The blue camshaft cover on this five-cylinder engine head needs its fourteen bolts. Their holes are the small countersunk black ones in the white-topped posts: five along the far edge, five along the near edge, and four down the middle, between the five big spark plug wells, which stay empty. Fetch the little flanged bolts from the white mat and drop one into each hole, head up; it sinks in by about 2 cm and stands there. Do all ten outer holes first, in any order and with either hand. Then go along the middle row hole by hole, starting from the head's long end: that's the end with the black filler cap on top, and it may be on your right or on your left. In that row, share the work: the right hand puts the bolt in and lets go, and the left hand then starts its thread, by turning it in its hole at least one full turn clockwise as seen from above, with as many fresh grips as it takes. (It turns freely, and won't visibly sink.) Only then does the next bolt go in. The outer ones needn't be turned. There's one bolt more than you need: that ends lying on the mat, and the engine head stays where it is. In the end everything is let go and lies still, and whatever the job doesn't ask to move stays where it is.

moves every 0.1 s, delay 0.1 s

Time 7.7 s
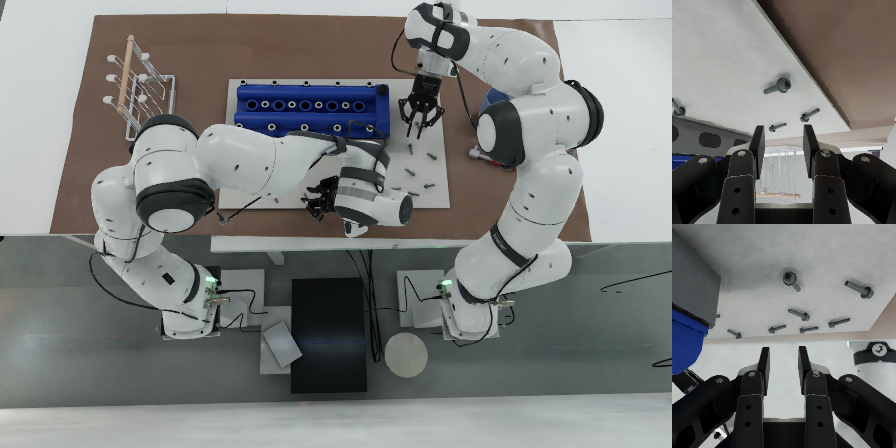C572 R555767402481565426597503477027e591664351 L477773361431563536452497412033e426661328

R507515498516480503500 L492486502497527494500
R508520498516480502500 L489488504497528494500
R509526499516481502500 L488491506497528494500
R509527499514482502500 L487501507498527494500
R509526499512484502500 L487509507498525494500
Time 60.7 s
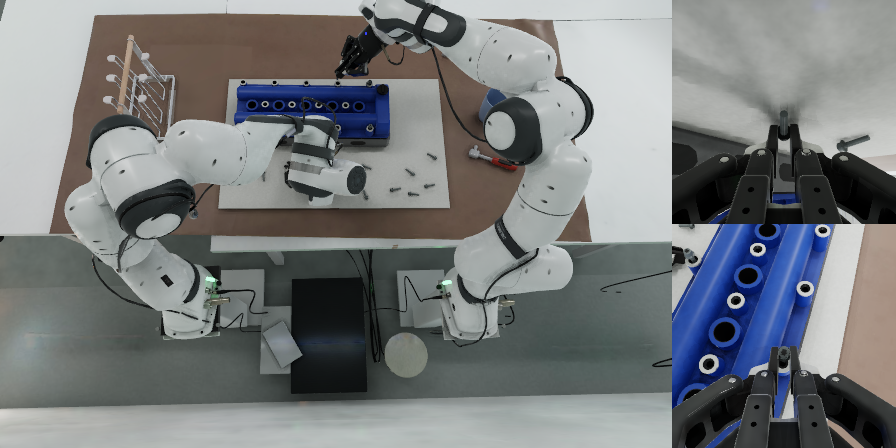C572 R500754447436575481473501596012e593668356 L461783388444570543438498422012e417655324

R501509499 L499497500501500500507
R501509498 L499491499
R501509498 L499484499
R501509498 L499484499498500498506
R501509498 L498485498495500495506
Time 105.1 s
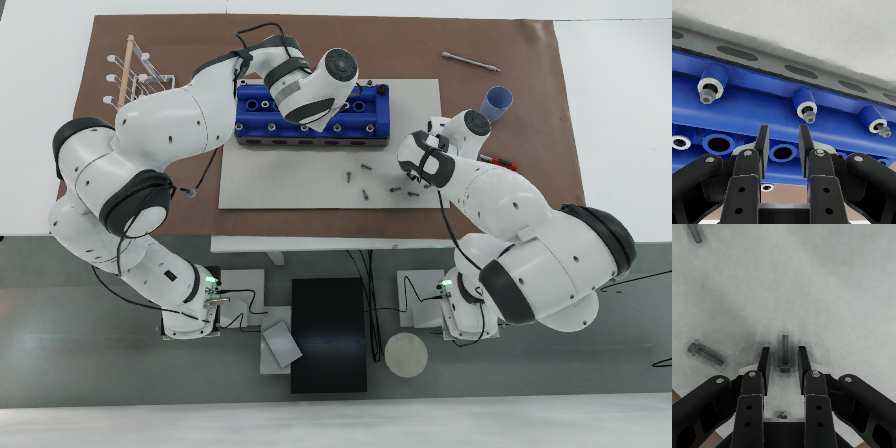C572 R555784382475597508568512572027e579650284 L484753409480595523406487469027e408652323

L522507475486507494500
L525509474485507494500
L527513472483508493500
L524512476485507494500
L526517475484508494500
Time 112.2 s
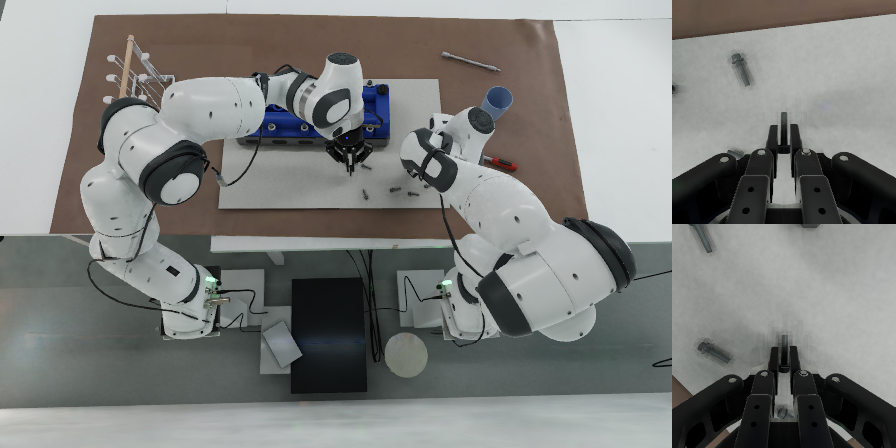C572 R555779382474596510568511572012e578651279 L509774382507594468401509506012e417661338

R502499498 L470456514519493508490
R502493498495502498490 L466461518519493507490
R502485498492504498490e490506492 L464464521519492507490
R497469503488508499490e486507492 L461467524519492507490
R494456509486512500490 L460469526519492507490
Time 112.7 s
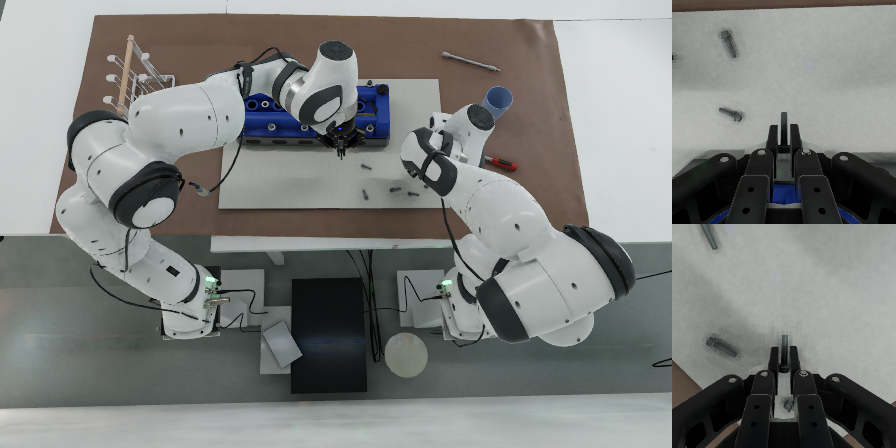C572 R555777380475597505570514570012e578652276 L501759388502599487400503501012e410653326

R490450516484514499490 L460472527519492506490
R486450521483515499490 L460474528519492505490
R489465519487511500490 L468481520515494504490
R485470523486511500490 L467482521515494504490
R481473525483511501490 L465481523516493505490
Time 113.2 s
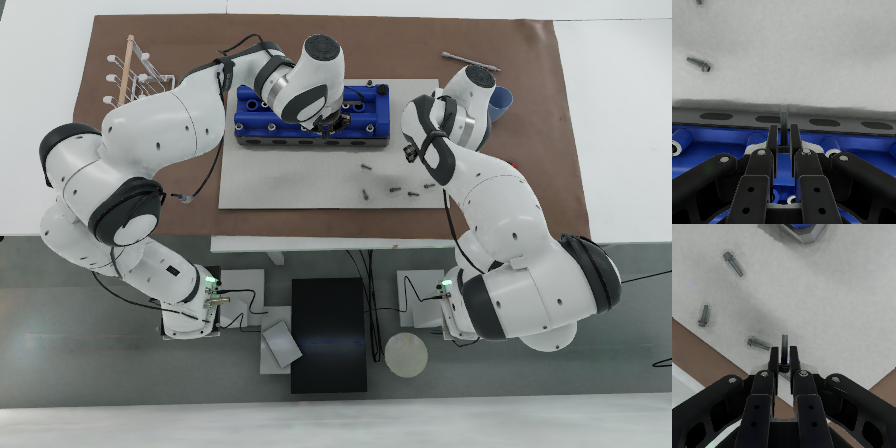C572 R551761383475597493581524554012e573654276 L491751397498600504400498495012e405650318

R482481522485509501490 L471484520514494504490
R476480529484509502490 L468483521515494504490
R473480533482511503490 L465483524516494504490
R478485529485508503490 L470485519514494503490
R474484533484509503490 L467485521515494503490
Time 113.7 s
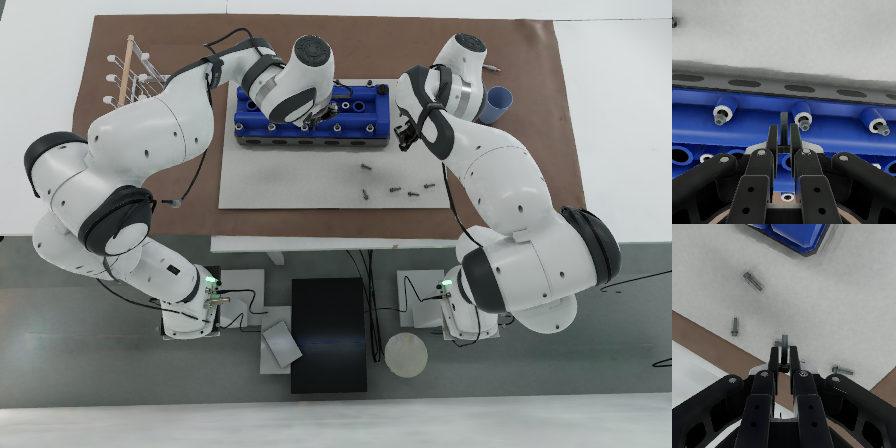C572 R544753388475595481588530537012e574651286 L482747404493598517401495489012e402649314

R472483536483511503490 L465484524516493504490
R476486531486509503490 L470486519514494503490
R472484535485509504490 L468486521514494503490
R470484538483511505490 L466485523516494503490
R476487533486509505490 L471487519514495503490
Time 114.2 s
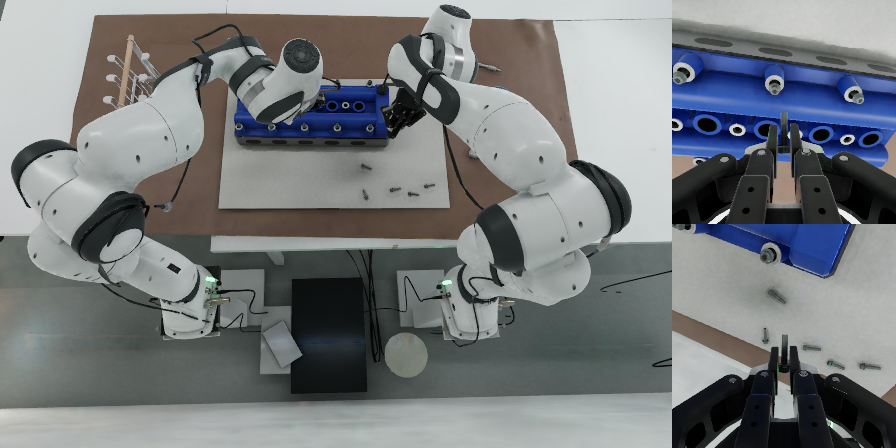C572 R535748394473592470592534520012e580648303 L473744412489595529402493484012e399648311

R472486537484510506490 L468487520515494503490
R470486540483511506490 L466487523516494503490
R475488536486509506490 L471488519514495502490
R471488539485510507490 L469488520514495502490
R468488542483512507490 L466488523516494503490
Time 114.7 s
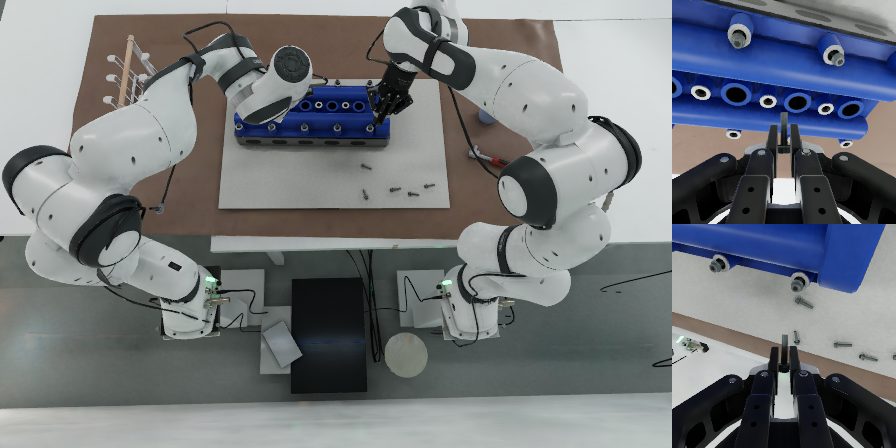C572 R526744402468586460594535502012e591650323 L464743420484590540403492478012e398647309

R474491536486510506490 L472488518514495502490
R471492539485511506490 L470490519514495502490
R471494543483512505490 L468490522516495502490
R478496538486510505490 L473490518514496502490
R474497542485511505490 L471492519514495502490
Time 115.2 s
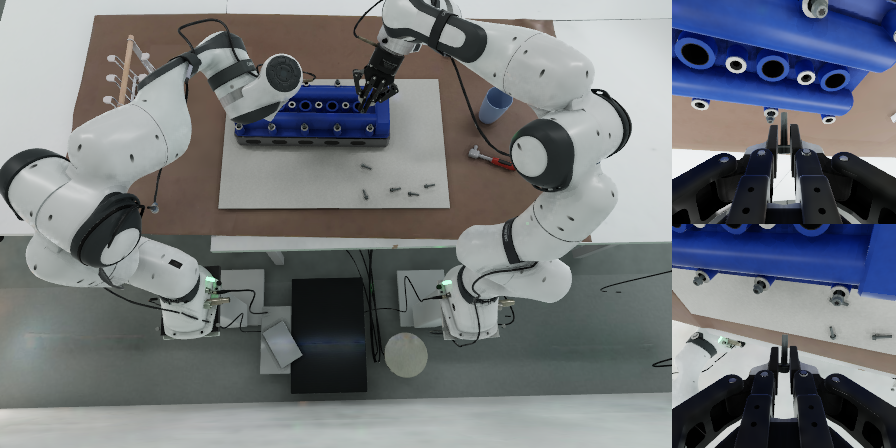C572 R515740410461578452592535483012e598657341 L454743429478583551404492472012e397647308

R472500545483513505490 L469492521516495502490
R479501540487510504490 L475492517514496501490
R476503543485511504490 L473495518514496501490
R474505546484513504490 L471497521515496502490
R480505541487511504490 L477496517513497501490
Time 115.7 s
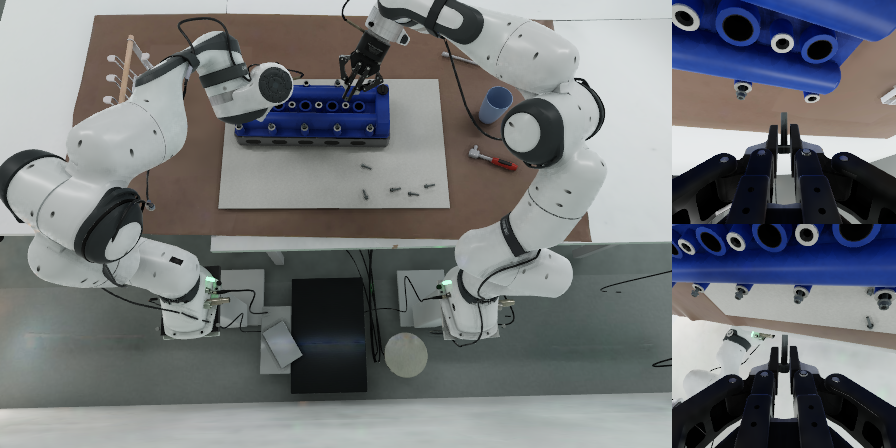C572 R504738417454570445588532466012e598667355 L444743436472575561406492466012e397647309

R477508544485512504490 L477501519513496501490
R474509546483514504490 L476504523514496501490
R480509541486512504490 L483504520512497501490
R476511544484514505490 L485510520512497500490
R473513546482515506490 L485513521513497501490
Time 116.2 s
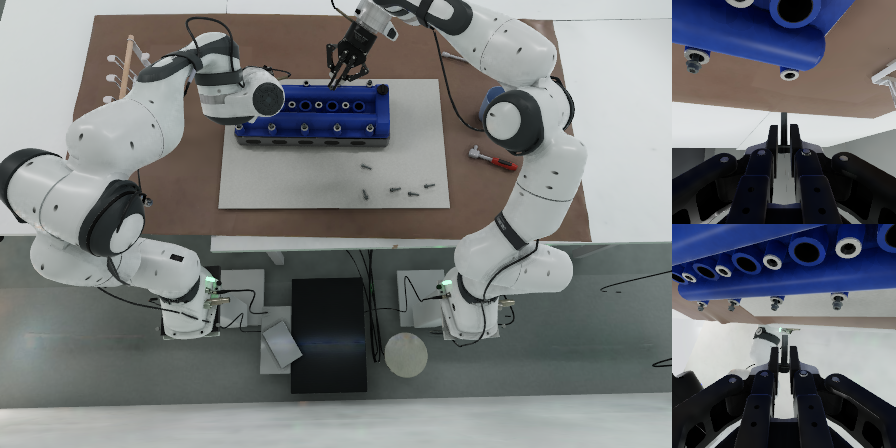C572 R495739426447562442583525451012e594679366 L434744442466564569408494461012e397647311

R480511541484513506490 L490510517511498500490
R477515543483514506490 L492512514510498500490
R475518545482516506490 L493510513510497501490
R481517541484514506490 L495505511509498501490
R482521540484514505490 L498505509508498501490
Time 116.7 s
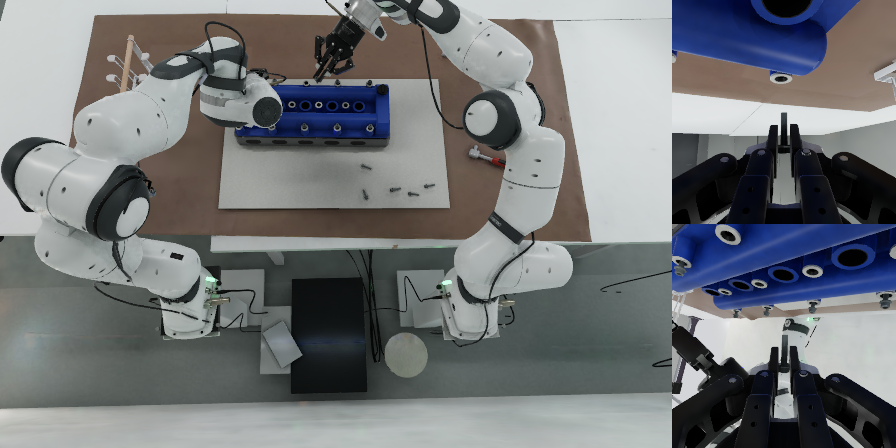C572 R484741434439553441576516437012e588692373 L429750447463557573410496458012e398648317

R486523538484514505490 L499503509507499500490
R489523536486513505490 L500501509507499500490
R493524534487513505490 L500500508506499500490
R496524531488512505490 L501500508506499500490
R499524529489511505490 L502499507505500500490
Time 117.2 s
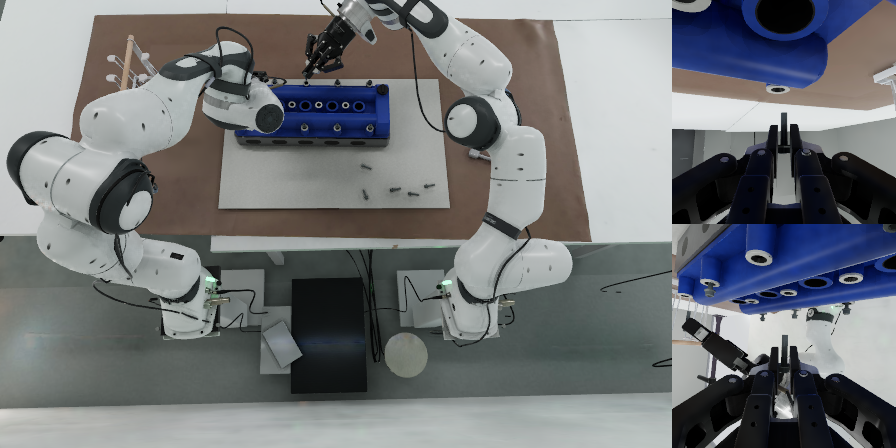C572 R477744439433546441569508428012e582703377 L428753447462555575410497456012e398649319

R501522527491510505490 L502498507505500500490
R502522526492510504490 L502497507505500500490
R503522526493510504490 L502496507505500500490
R503522526493510504490 L502496507505500500490
R504522525494509504490 L502496507505500500490
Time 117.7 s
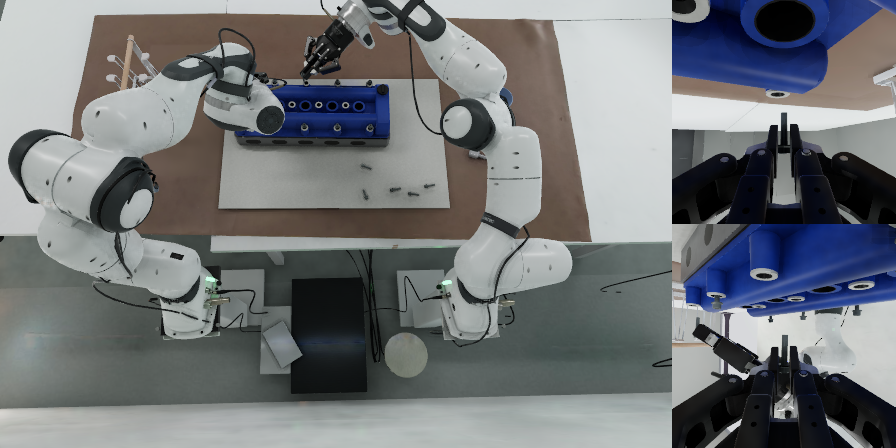C572 R475747441430540441565502424012e581707378 L428754447462554575410497456012e399649320

R504523524495508504490 L502496507505500499490
R504522524496508504490 L502497506504500499490
R504520524496508504490 L502497505
R505519524496508504490 L502498504
R505517523497507504490 L502498503
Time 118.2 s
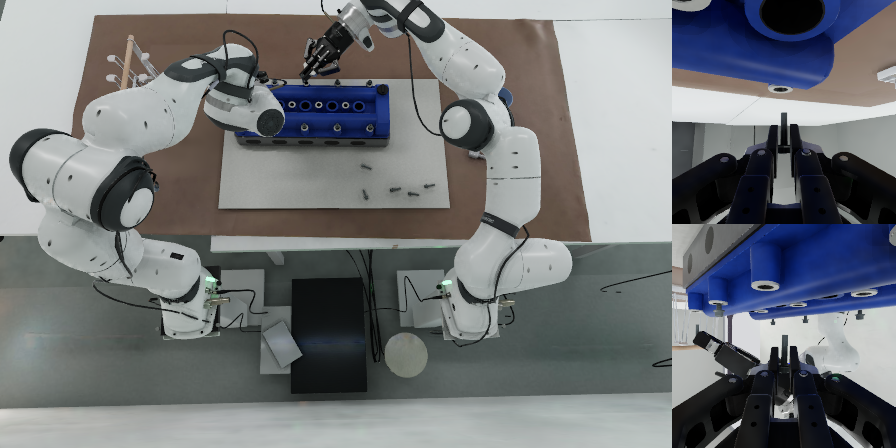C572 R475749441429539441564501423012e581709378 L428753448462551577410499456012e399649321

R505517523497507504490 L501499502
R505517523497507504490
R506517523497507504490
R506516520497506504490
R504514514497504503490
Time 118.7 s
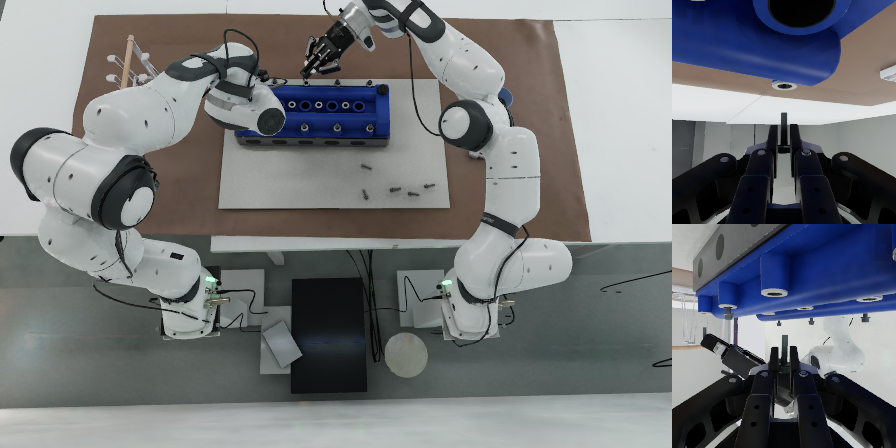C572 R475751444427538444561501421012e581710378 L428753449462551577410499456012e399649321

R502509507498502502490
R500504502
R499498498
R498495497
R499495496
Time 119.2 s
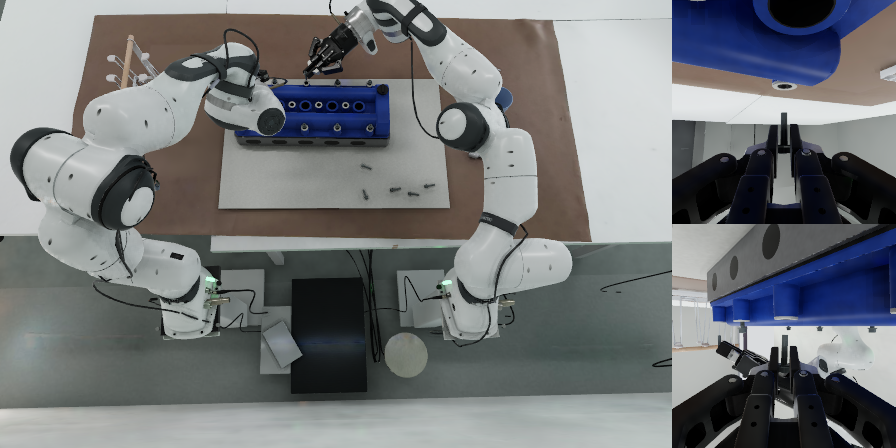C572 R476755448424535445558501419012e581715379 L428753449462551577410499456012e399649321

R500498497
R502500497
R503501498
R503501498
R503501498
R503502498
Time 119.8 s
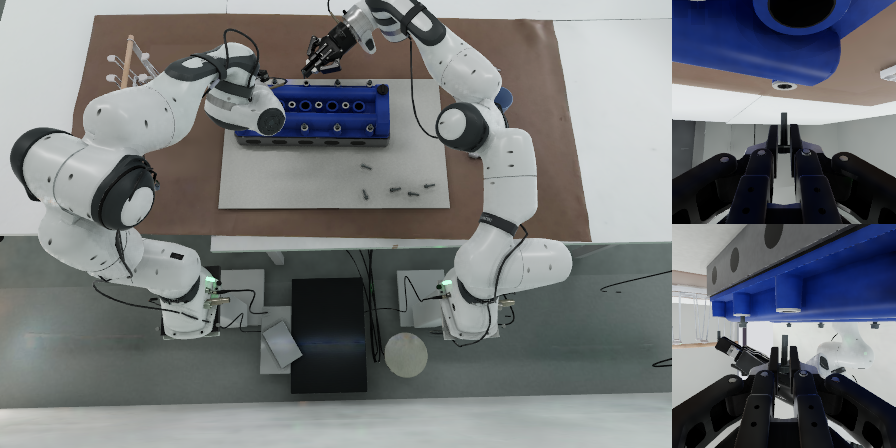C572 R475753448424535445559501419012e580715379 L428753449462551577410499456012e399649321

R503502498
R503503498
R502503498
R502502498
R501502498
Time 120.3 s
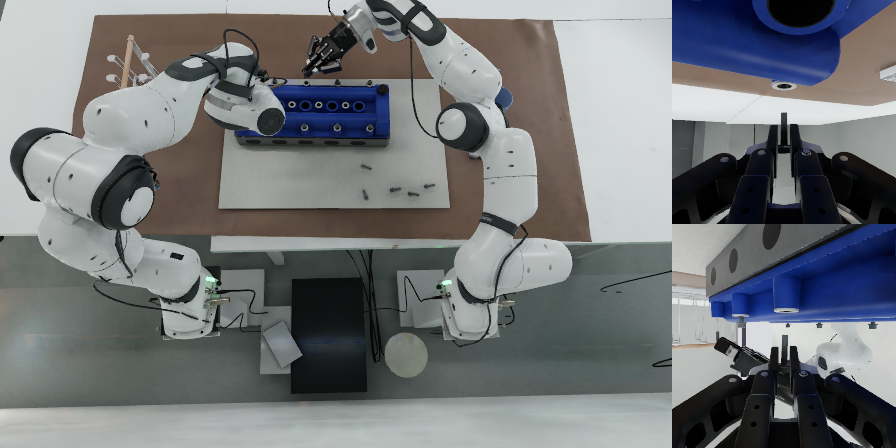C572 R476753447424535445559501419012e580715379 L428753449462551577410499456012e399649321

R501501498
hold
hold
hold
hold
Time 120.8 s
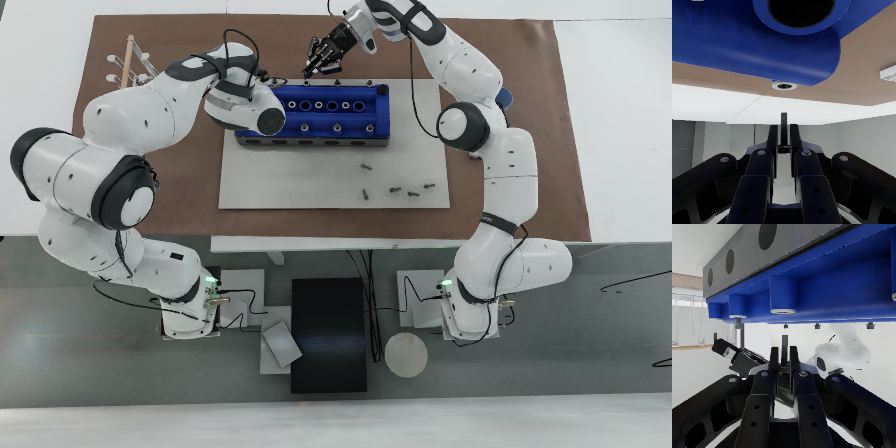C572 R476754447425535445559501420012e581714379 L428753449462551577410499456012e399649321

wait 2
R499501501
R498500501
R499506502 L500506499
R499510502 L501510499
R499512502 L501512498
R499513502 L501513499
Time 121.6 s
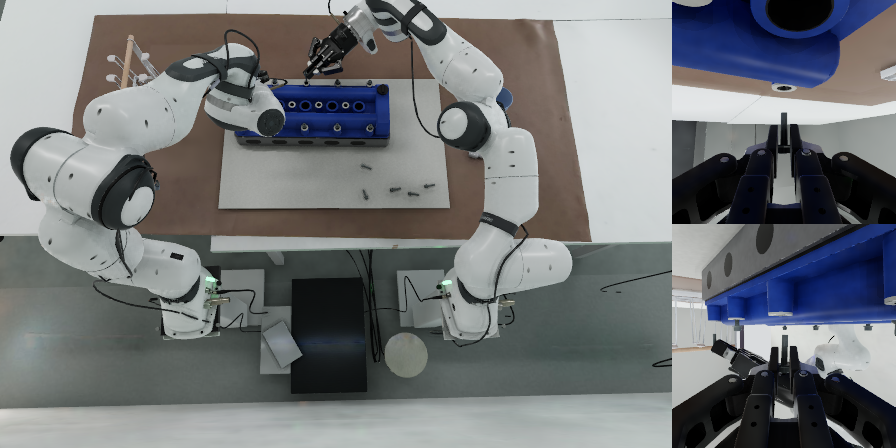C572 R477754447425536444560500420012e581714379 L428754449462551577410499457012e399649322

R498513503 L500512499
R498513503 L500511500
R498512503 L500511500
R498512503 L500510500
R497511503 L500509500
